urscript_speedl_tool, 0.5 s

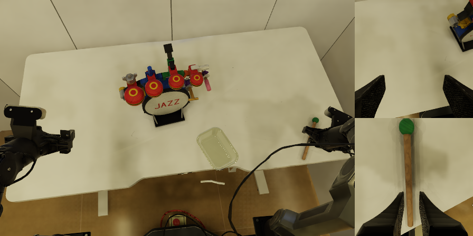R 456 829 302, 0 97 23, 89 11 -45, 21. L -311 605 245, 4 79 61, 100 1 -7, 80. Camera 868, 0 90 43, 100 1 0

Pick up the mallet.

speedl(in_tool([-0.001, 0.000, 0.037, 0.00, 0.00, 0.00]), a=5) # right
rq_move(205) # right
speedl(in_tool([0.000, 0.000, 0.000, 0.00, 0.00, 0.00]), a=5) # left
rq_move(50) # left
